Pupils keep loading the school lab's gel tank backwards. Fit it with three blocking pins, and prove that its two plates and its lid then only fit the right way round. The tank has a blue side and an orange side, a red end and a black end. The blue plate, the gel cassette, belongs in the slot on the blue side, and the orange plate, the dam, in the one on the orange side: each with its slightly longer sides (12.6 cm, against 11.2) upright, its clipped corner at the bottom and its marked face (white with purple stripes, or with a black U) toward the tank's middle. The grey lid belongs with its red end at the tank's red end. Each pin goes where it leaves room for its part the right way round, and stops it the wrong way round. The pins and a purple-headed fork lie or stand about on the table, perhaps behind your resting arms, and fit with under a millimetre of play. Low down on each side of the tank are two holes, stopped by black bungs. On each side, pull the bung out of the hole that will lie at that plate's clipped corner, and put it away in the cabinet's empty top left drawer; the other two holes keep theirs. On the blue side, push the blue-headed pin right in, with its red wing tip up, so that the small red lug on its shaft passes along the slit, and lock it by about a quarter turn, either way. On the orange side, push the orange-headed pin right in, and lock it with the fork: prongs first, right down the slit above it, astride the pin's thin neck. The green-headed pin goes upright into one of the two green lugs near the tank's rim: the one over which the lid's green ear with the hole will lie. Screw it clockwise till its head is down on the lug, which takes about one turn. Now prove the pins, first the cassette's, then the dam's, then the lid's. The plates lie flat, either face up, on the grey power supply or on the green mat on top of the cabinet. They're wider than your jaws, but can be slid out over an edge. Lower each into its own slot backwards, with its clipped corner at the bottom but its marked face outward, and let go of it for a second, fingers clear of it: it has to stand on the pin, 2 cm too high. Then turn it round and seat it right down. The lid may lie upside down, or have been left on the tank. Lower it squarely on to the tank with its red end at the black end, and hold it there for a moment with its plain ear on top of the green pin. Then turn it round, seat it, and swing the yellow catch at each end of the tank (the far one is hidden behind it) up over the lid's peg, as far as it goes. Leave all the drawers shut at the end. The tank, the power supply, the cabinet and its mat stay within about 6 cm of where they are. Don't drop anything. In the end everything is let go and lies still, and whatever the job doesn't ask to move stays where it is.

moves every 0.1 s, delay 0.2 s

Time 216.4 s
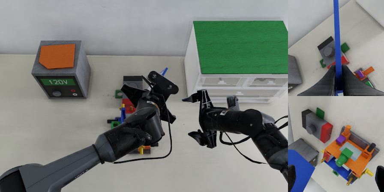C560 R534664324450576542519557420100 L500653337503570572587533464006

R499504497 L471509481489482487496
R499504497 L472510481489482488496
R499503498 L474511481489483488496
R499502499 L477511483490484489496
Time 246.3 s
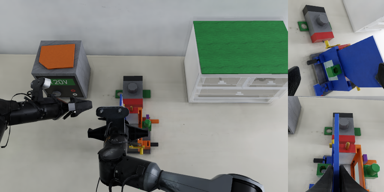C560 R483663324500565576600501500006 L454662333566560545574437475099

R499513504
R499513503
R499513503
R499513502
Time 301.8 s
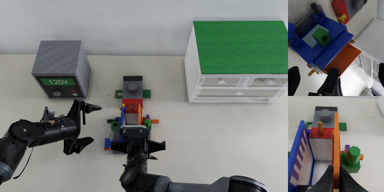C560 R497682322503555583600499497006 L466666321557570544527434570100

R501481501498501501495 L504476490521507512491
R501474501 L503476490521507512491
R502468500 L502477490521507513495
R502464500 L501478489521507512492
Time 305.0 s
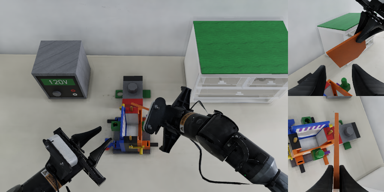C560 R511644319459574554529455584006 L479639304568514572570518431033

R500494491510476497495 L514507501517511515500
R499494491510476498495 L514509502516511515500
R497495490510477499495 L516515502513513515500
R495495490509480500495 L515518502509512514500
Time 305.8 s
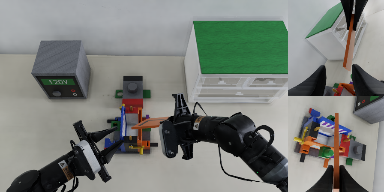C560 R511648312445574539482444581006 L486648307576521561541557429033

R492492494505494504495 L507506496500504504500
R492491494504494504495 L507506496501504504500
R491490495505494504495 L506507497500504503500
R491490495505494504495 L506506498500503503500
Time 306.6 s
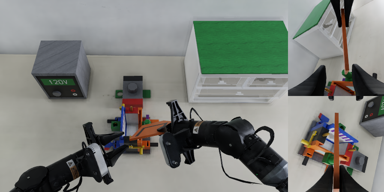C560 R510651309441574534471442576006 L488654306578527557532560427033

R495488500503500504495 L502498498
R495488500503500505495 L502498499
R496489501502500504495 L502498499
R497492500501500503495 L502497499
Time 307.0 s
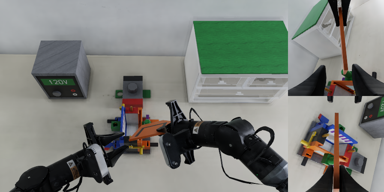C560 R509650309441573534471441576006 L488654306578528556531561427033

R498496500 L502497499
R499497501 L502497499
R499497501 L501497500
R499498501 L501498500
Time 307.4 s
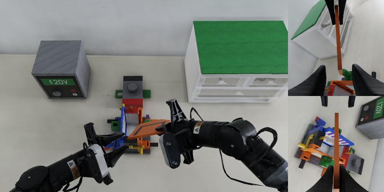C560 R509648308439571535473440576006 L488654305578528556531561427033

hold
hold
hold
L506501504499500499500
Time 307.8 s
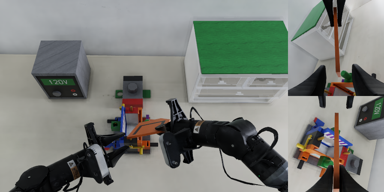C560 R508648309439571535473440575006 L489654305579527555531561427033

L512502508
L510501507
L510501508
L509502508
L509502508500500500500
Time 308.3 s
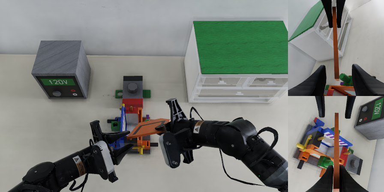C560 R508648309439571535473440575006 L492655307579528554530559425033

L506501506
L505501504
L506501503
L507501504
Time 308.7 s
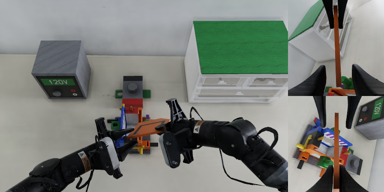C560 R508648309439571535473440575006 L495656309579529554530559425033

L507501505
L507501505
L505500503
L503499501
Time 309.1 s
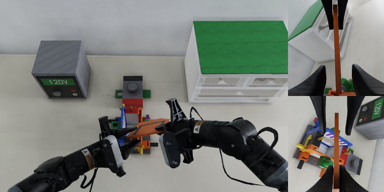C560 R508648309439571535473440575006 L497657311579529554530559425033

L502498499
L501498499
hold
hold
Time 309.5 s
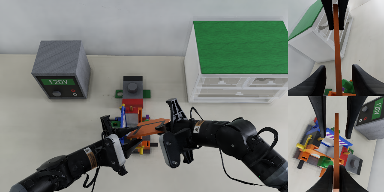C560 R508648309439571535473440575006 L498657311579529554530559425033

hold
hold
L500500500500500499468
L500500500500500499468
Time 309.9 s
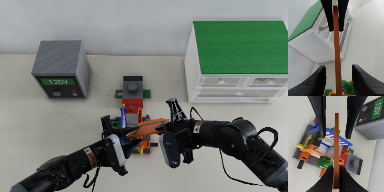C560 R508648309439571535473440575006 L498657311579529554530559425033

L500500500500500500484
hold
hold
hold
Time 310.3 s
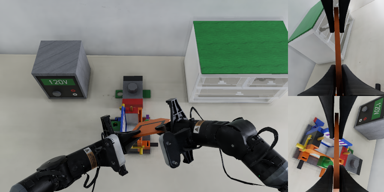C560 R508648309439571535473439575006 L498656311579528554531559425006

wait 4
R500500500500500500516
R500500499500500500516
R500500499500500500511
hold
hold
hold
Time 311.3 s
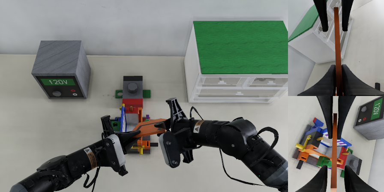C560 R508647309438570535473439575020 L498657311579528554530559425006

R509492495
R518483492
R526478489497501500518
R531477489495503501518
R527492498489506503536
R521507506484508505529
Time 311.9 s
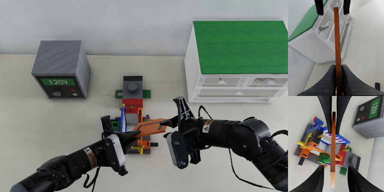C560 R514641307438570536476440576037 L498657311579528554530559425006

R516519513480509507538 L499496506494494498496
R513526517479509507525 L498493512489489497496
R512531517478508508523 L497489517486485497496
R511533515478508508513 L498486519485483496496
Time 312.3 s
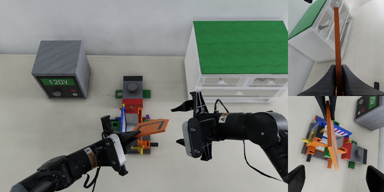C560 R521643311436571531489453587087 L498657312577531556534555424006

R510535511477507509507 L498488518485482496496
R509535508477507509500 L498491518485482496496
R507535503478506509500 L498494516485481497496
R505535499479506509500 L498496514485481497496
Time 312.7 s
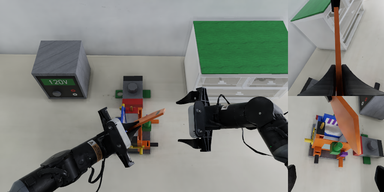C560 R525654318432570522503473596099 L496654318566539565550541424006

R503523496485503507500 L498496514486481497496
R501512495491501504500 L497496513488481498496
R500504494496499502500 L498498512488481498496
R500503494497499501500 L498499510487480497496
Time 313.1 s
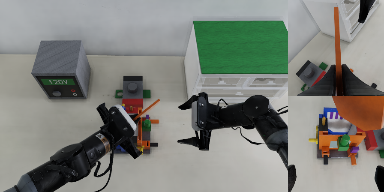C560 R526662319429568516511489599099 L496654322552549570567527431006

R500503494497499501500 L499499509488480497496
R500503494497499501500 L499500508488480497496
R500502495497499501500 L499500507489479497496
R500501497 L499501506489479497496
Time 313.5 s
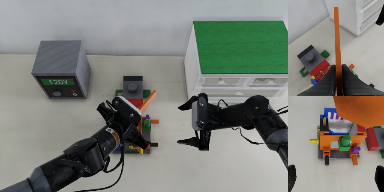C560 R526662318428568515511490599099 L495655325538558572582516445006

L499502504490479497496
L499503503490479497496
L500504502491478497496
L500504502491478498496
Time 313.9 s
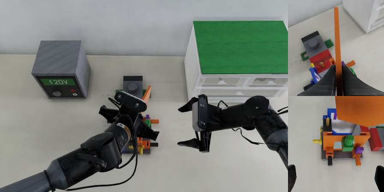C560 R526662318428568513510491599099 L495656326524565572592508462006

L499506501491478498496
L499508500491478498496
L498510499493482498496
L498510499495487499496
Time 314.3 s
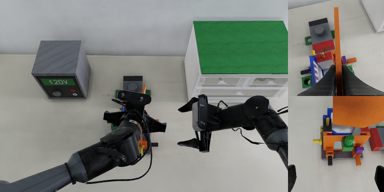C560 R526663318428568513510492599099 L496658326509572569599502485006

L498509500497491500496
L499506500498494500496
L499505500499496500496
L499505500
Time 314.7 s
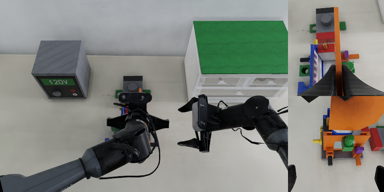C560 R526663318428568513510492599099 L496663325500577564600500500006

L499506500
L499505500
L499504500
hold
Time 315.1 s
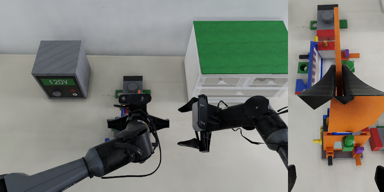C560 R526663318428568513510492599099 L496665325498578563600499504006

hold
hold
hold
hold
hold
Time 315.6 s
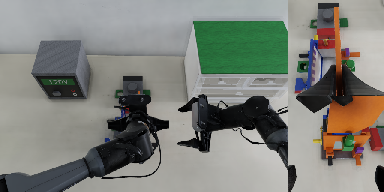C560 R526663318428568513510492599099 L496665325498578563600500503006

hold
hold
hold
hold
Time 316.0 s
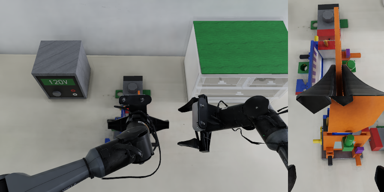C560 R526663318428568513510492599099 L496665325498577564600500503006

L501503501501499501496
L502505502502498502496
L501506502502498501496
L500507501
L499507501
